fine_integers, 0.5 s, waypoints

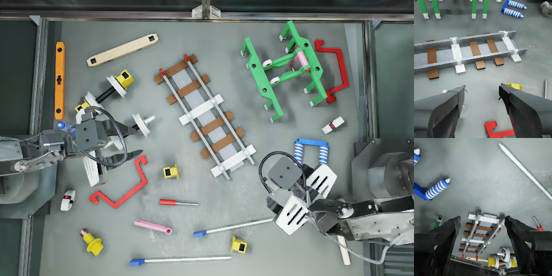R -19 -173 101, 26 31 -92, -75 66 1, 67. L 73 151 135, 18 -80 -57, -96 -27 9, 36. Camera -4 0 845, 13 -1 -99, 1 -100 1
-1938,-17327,10081,-11407,25096,2473,6700,7328,15092,13533,19033,-13700,9113,3563

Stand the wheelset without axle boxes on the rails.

-2134,-16852,10851,-11403,25073,2707,6700,8923,16184,11797,21309,-14000,7389,3512
